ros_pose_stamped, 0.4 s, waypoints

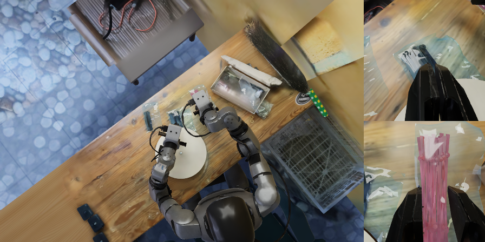R 382 -46 66, 49 7 -87, 18 -98 3, 25. L 333 71 59, 66 -42 -63, -53 -85 0, 3. Camera 291 63 1175, 5 -2 -100, -30 -95 0
right_pose: {position: {x: 0.3823, y: -0.0463, z: 0.0655}, orientation: {x: -0.963, y: -0.091, z: -0.255, w: 0.010}}
right_gripper: {position: 0.0254}
left_pose: {position: {x: 0.3328, y: 0.0707, z: 0.0592}, orientation: {x: 0.867, y: -0.249, z: 0.414, w: 0.121}}
left_gripper: {position: 0.0029}

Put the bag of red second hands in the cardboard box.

right_pose: {position: {x: 0.3908, y: -0.1176, z: 0.0999}, orientation: {x: -0.957, y: -0.184, z: -0.222, w: 0.040}}
right_gripper: {position: 0.0190}
left_pose: {position: {x: 0.3329, y: 0.0706, z: 0.0594}, orientation: {x: 0.867, y: -0.250, z: 0.414, w: 0.122}}
left_gripper: {position: 0.0016}
